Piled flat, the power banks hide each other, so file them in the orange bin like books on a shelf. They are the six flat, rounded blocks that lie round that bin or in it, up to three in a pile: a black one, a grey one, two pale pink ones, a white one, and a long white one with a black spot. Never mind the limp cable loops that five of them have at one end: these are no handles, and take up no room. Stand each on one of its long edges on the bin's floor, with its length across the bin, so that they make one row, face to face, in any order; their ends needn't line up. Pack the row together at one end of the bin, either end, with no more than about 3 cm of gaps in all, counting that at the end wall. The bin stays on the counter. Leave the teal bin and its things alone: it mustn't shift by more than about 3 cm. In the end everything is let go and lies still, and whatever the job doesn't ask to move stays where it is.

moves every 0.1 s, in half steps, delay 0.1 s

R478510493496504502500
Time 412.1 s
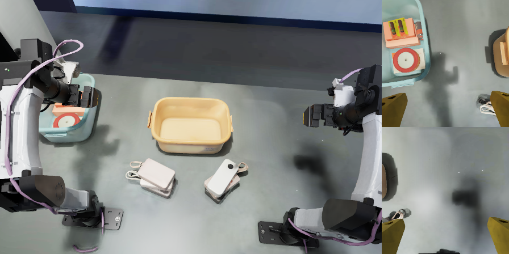C555 R607642357504589545600501491094 L415640373505587549600498493094

R453518489490508507500
R431528480487514509500
R422528473487520509500
R424530464485526509500
R452518469488524507500
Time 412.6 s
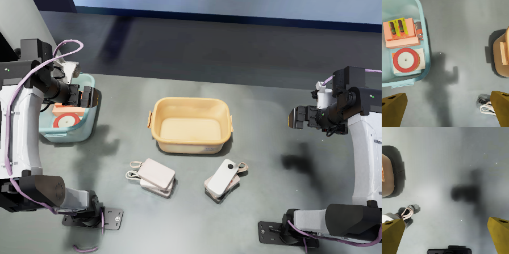C555 R595647356501592539599504489094 L415640373505587549600498493094

R456518469486528507500
R448524467484528507500
R430532462482526507500
R450526469484522505500
R456526471484526503500
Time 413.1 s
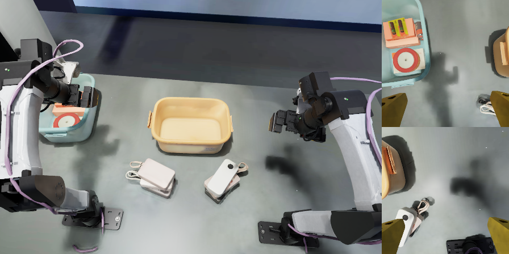C555 R581651352499595531598508480094 L415640373505587549600498493094

R450528471482528503500
R434536468478528503500
R454530473482524503500
R456530473482526501500
R450530471482526501500
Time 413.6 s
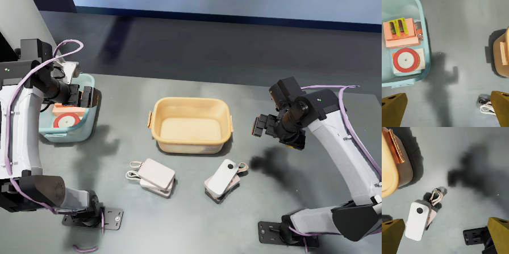C555 R568656349498597523594509469094 L415640373505587549600498493094

R434534466478526501500
R454528473482522499500
R456528473482524499500
R448526471482524501500
R430532466478524501500
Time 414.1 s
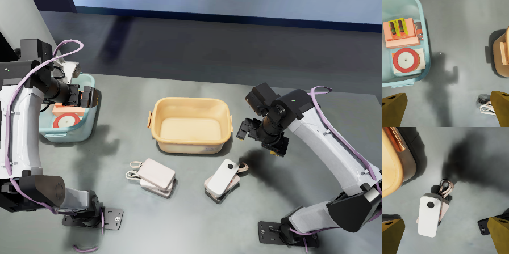C555 R557662346499599515590508458094 L415640373505587549600498493094

R448524473482520501500
R450522475484522501500
R449520477488522503500
R441524478486520503500
R449520483488518503500
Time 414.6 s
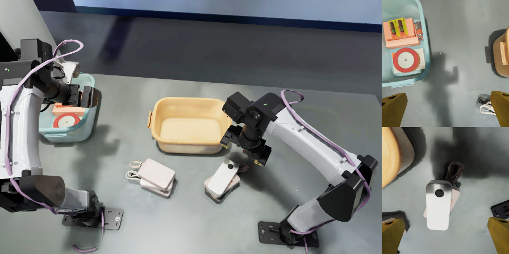C555 R545669341499600504586503448094 L415640373505587549600498493094

R469522490492514500500
R484522493496510500500
R492524492496506500500
R497530490496504498500
R499526490
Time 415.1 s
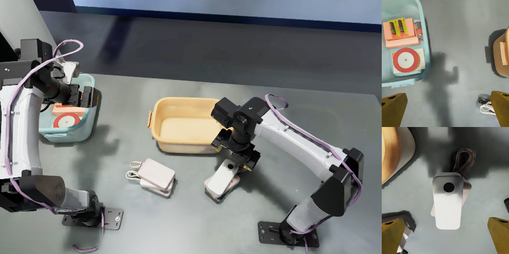C555 R539674341498600501582502443094 L415640373505587549600498493094

R497522490
R499518490
R499518490
R501518490496502496500
R501512490
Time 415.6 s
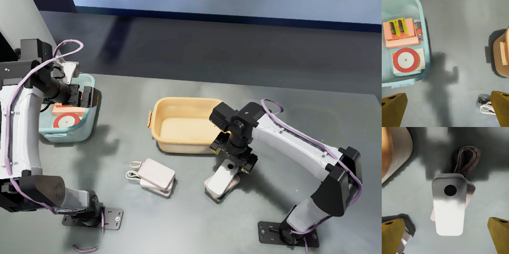C555 R538678341498600501581503442094 L415640373505587549600498493094

R503506490
R505504488494500496500
R507504488494498496500
R507506486494498496500
R507506488494500494500
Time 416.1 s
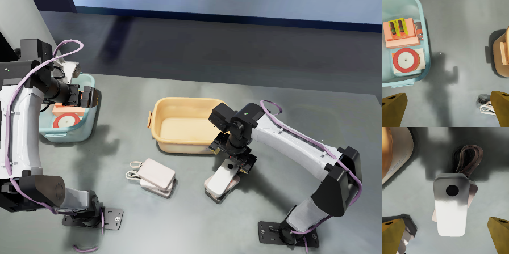C555 R537679341497600502581504441094 L415640373505587549600498493094

R507504488496500494500
R507502488496500494500
R507502488496498494500
R507502490496498494500
R509502489496498494500
R507502490496498494500
R509502489496498494500
R509502489496500494500
R507502490496500494500
R507502490496498494500
R507502490496498494500
R507502490496498494500
R509502489496498494500
R507502490496498494500
R507502490496498494500
R509502489496500494500
R509502489496500494500
R507502490496498494500
R509502489496498494500
R509520487494498494500
R511536485494498492500
R515560485492498492500
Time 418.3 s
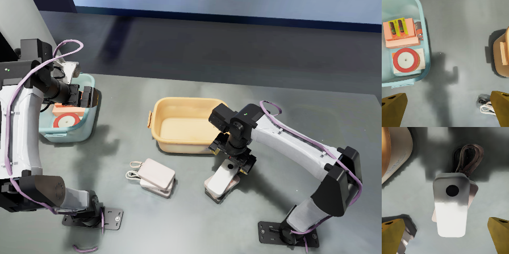C555 R537680340497600501581503441094 L415640373505587549600498493094

R513574487494496492500
R508576492496496494500
R502572498
R498556502
R498546502
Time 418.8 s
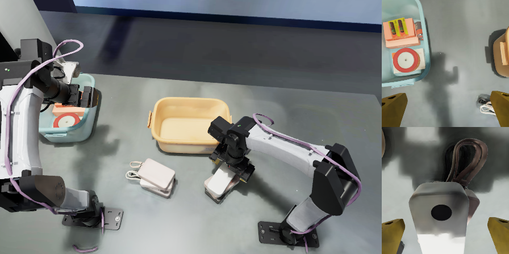C555 R540694338500600497581498441094 L415640373505587549600498493094

R498526500
R502514498
R504506496498498498460
R508506492496498496460
R509506489496498494460
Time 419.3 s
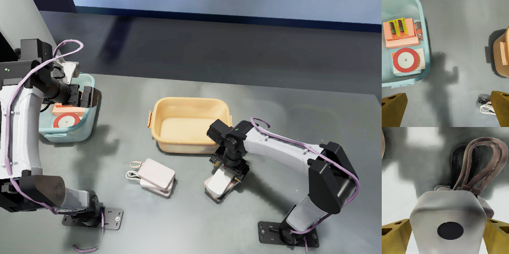C555 R538698340498600499581501441068 L415640373505587549600498493094

R509504489496496494460
R510504491496498494460
R510504491496498494460
R509484489496498494490 L526500492496502494500
R510462491496498494490 L549502485491506490500
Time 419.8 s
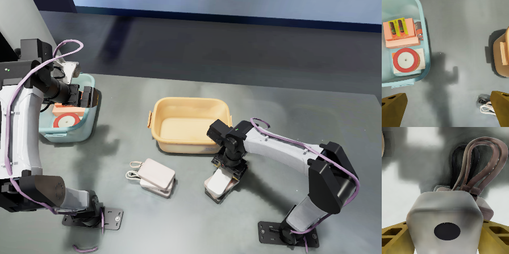C555 R538698340498600499581501441060 L415640373505587549600498493094

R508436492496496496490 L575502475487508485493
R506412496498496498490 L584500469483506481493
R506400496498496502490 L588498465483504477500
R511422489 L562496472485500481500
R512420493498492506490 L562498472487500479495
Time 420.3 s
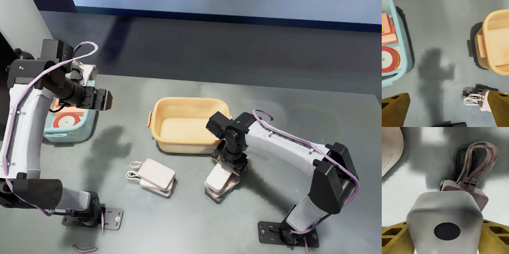C555 R537689341497600500581502442060 L430641369515589543598490485088

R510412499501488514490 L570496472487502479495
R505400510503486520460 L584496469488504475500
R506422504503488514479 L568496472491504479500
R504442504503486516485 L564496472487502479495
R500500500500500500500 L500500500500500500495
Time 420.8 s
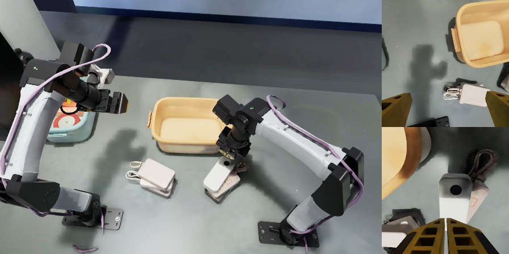C555 R535675345486599504583514445001 L443641365527589536596478481083

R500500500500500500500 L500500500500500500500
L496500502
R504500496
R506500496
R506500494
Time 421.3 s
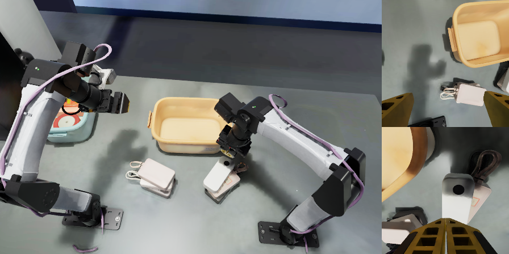C555 R535674346484599505582516446000 L444641365528589536596477482079

R505520486495502490540
R505534480493504484540
R506546474491506481526
R507536480493504482500
R509530485493506484540
R509524487495506486540
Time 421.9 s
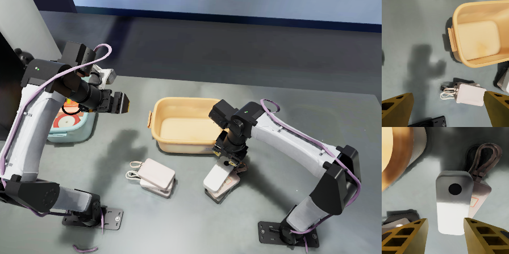C555 R534679343489599502582510444049 L444641365528589536596477482079

R509526485495504484522
R511528483495504484500
R511526485495504484500
R511524487495504486500
R511524487495504486500
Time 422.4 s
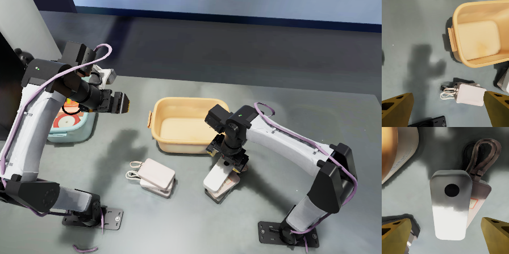C555 R533683342494600500581505442079 L444641365528589536596477482079

R511520487495502486500
R511514489495502488500
R512510491497500490500
R512506491497500490500
R513506491497500490500
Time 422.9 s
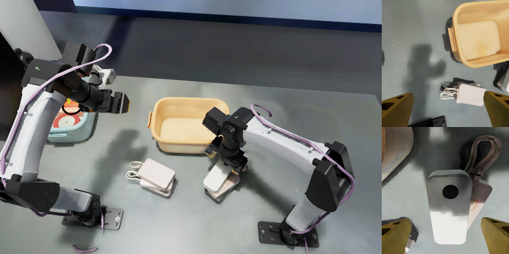C555 R533685341496600500580503441079 L444641365528589536596477482079

R513506491497500490500
R513506491497500490500
R513506491497500490500
R513506491498500492500
R512506491498498492500
R512506491498498492500
R512504491498498492500
R512504491498498492500
R513504491498500492500
R512504491498500492500
R513504489497498490500
R513504489497498490500
R513504489497498490500
R513504491496500492500
R513504491496500492500
R513504491496500492500
R513502491496500492500
R513504491496500492500
R513504491496500492500
R513502491496500492500
R513504491496500492500
R513518487495498490500
R515534483495498488500
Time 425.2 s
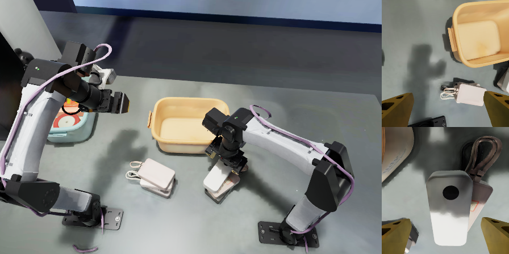C555 R533686341497600500580503441079 L444641365528589536596477482079

R513554485495498488500
R508568492498498492500
R502560498
R500550502
R496526506
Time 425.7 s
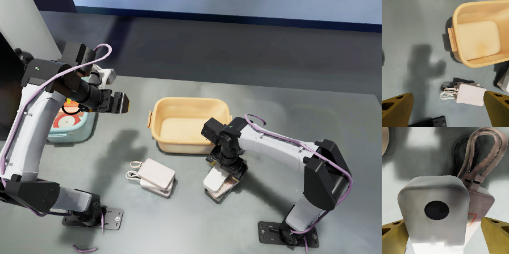C555 R535696339501600497581497441079 L444641365528589536596477482079

R498514504
R500506502500500498460
R504506498500500496460
R506506496498500494460
R508506496498500494460
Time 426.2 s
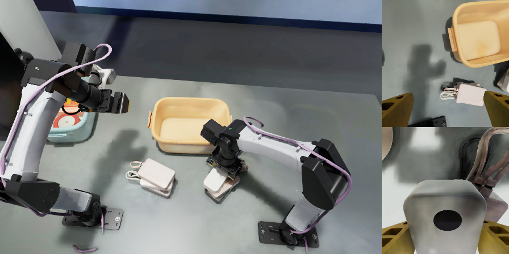C555 R534698340499600499581500441060 L444641365528589536596477482079

R508504496498500494460
R508504496498500494460
R508484496498500494490
R508462496498500494490
R508432496 L514502495498502494500
R506404498 L529502490493504488500
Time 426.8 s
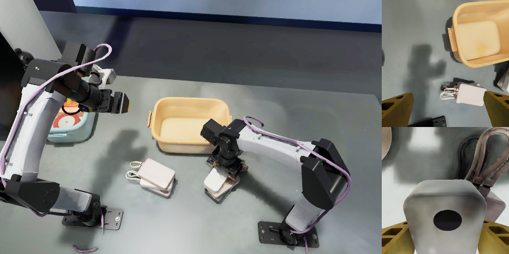C555 R534697340500600498581499441060 L444641365528589536596477482079

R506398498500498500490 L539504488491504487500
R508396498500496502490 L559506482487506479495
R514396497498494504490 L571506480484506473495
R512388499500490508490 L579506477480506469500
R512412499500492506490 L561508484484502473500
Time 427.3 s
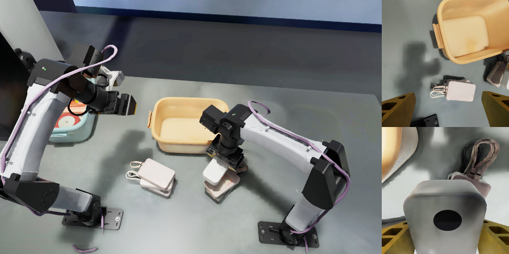C555 R532681343498600501582502442060 L453640362537588530592469477075

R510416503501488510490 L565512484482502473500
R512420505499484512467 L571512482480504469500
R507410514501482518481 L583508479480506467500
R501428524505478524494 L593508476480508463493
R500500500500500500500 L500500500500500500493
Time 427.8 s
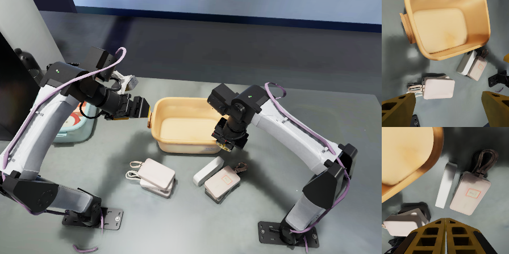C555 R531664348486599506584515448000 L465642358552583520585453477073

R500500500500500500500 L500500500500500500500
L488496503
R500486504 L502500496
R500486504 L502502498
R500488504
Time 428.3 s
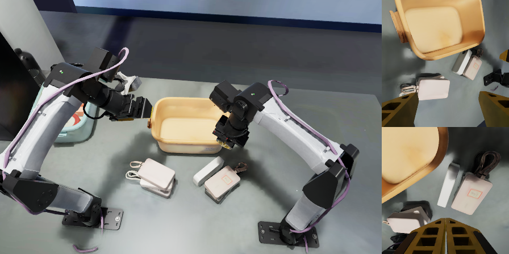C555 R531664348485599506584515449000 L467641358553582519584451477068

R498488502
R519490491502506504515 L517516489502506504500
R539492478502512504515 L535530482507510510500
R564494460502518504538 L553546475511516513493
R577488453504522506527 L557554477515514515493
R577488455504524508515 L553550483517512515500
R576492457504524506527 L555548487519510515495
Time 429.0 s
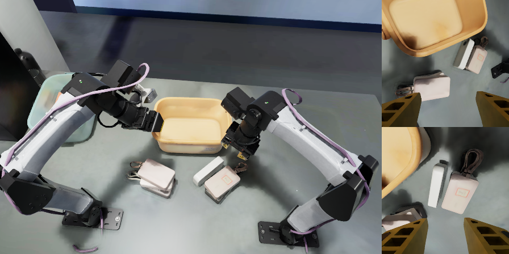C555 R540665342485599507580516442041 L476649351549586514583459463062

R575498455502524506527 L556546491521510515495
R573500456500522506515 L558550491519510515500
R575500453500524506528 L558556493517510515495
R575500451500522506527 L560560492515510517495
R573502448498522504515 L558560491515512517500
